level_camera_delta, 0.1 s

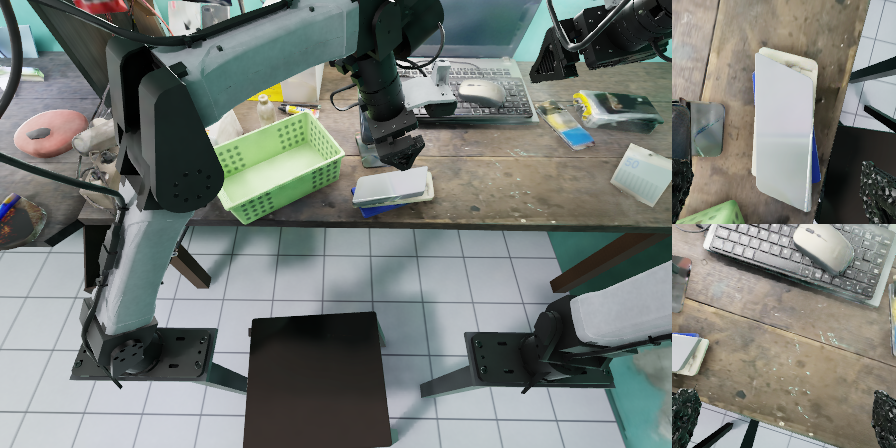R 333 290 436, -11 88 47, 96 -3 28, 94. L 103 407 400, 35 94 7, 18 0 -98, 93. Camera 548, 0 86 51, 100 0 0

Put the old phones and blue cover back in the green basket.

R493484477501495504501 L495515493497500509501
